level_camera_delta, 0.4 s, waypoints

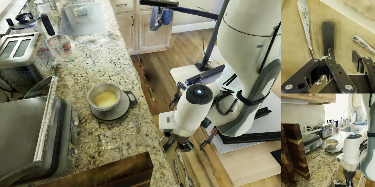R 143 650 276, -4 100 2, 68 4 -74, 36. Camera 556, 0 75 66, 100 0 0

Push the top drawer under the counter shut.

R530460470500513490467
